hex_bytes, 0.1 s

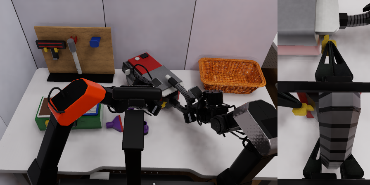R 193 783 677, -49 49 72, 82 0 57, 23. L 89 781 704, 69 55 46, 56 0 -83, 0. Camera 859, 0 71 70, 100 0 0

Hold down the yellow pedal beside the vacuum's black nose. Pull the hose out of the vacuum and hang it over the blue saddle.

7CC7FF79F800800800FF38058027FF800800800FFF
